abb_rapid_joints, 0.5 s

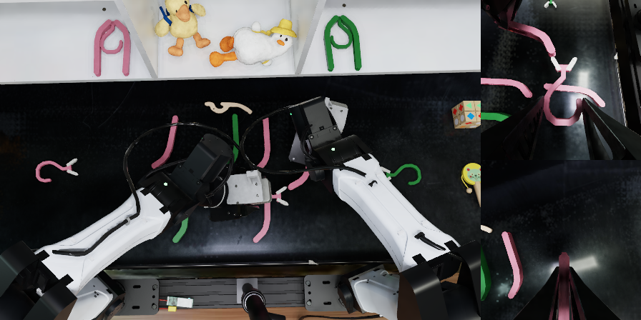R joints 21 83 47 -34 14 35, 299 -180 79, 39 -12 -91, -30 -95 0, 11. L joints -43 85 42 -13 30 36, 191 -46 86, 1 -69 -72, -100 -3 2, 46. Camera 67 -9 891, 24 -2 -97, -2 -100 1
T_ROB_R: MoveAbsJ [21.4,83.4,47.0,-33.6,14.4,35.4], vmax, fine, tool0;
T_ROB_R: g_MoveTo 10.9;
T_ROB_L: MoveAbsJ [-43.0,85.3,42.3,-13.2,29.8,35.8], vmax, fine, tool0;
T_ROB_L: g_MoveTo 46.3;

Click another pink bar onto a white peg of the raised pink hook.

T_ROB_R: MoveAbsJ [23.6,83.7,47.6,-33.3,14.3,35.4], vmax, fine, tool0;
T_ROB_R: g_MoveTo 0.0;
T_ROB_L: g_MoveTo 0.0;
